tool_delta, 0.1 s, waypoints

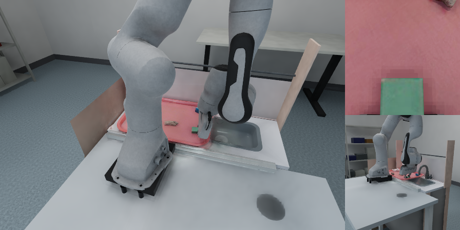R 115 516 590, -20 98 2, 13 0 99, 28. Camera 541, 0 60 80, 100 0 0

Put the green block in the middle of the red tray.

R520508483499499501495
